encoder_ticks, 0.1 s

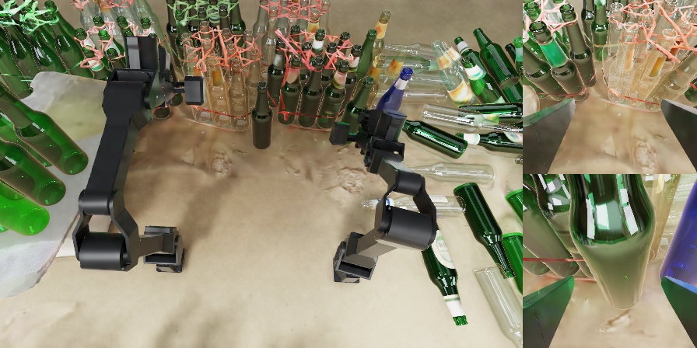R joints -12 84 36 14 -18 -1, 397 -262 107, 84 13 -53, 6 -99 -16, 86. L joints 0 71 74 -45 0 -1, 354 234 281, 75 1 -67, 2 -100 0, 85. Camera -174 -3 853, 47 1 -88, 5 -100 2
1907,3009,2459,2210,1841,2034,86,2051,2853,2892,1536,2042,2039,85

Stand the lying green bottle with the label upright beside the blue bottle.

1892,2998,2566,1971,1820,2034,86,2051,2853,2892,1536,2042,2039,85
